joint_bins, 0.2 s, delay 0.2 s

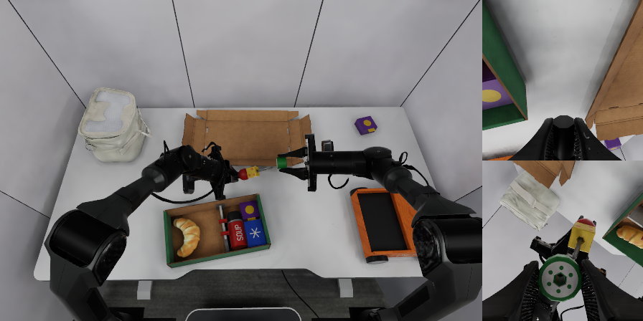R joints 3 106 -62 81 63 14, 375 -99 187, 22 89 -39, -78 -8 -62, 31. L joints -26 109 -74 -39 37 -90, 371 38 111, 22 -53 -82, 98 10 19, 15. Camera 10 19 856, 49 -1 -87, -1 -100 0

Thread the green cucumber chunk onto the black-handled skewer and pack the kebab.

128 128 127 127 128 130 68 128 128 128 128 128 128 0
